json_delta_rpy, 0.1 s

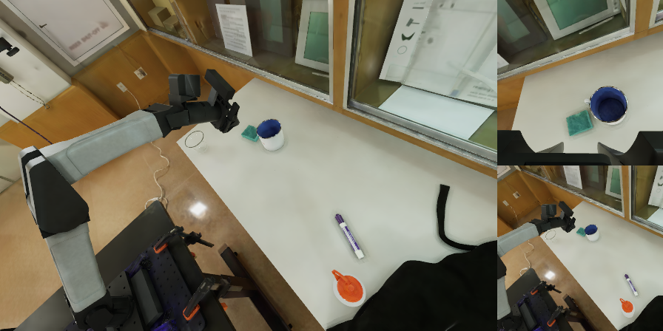R 590 171 205, 78 13 -61, -13 -92 -36, 47. Camera 409 -328 617, 17 60 -79, 70 -64 -33

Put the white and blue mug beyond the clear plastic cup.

{"arm": {"position": {"x": 11.9, "y": -22.9, "z": -13.5}, "rotation": {"roll": -2.1, "pitch": -1.4, "yaw": 0.8}}}
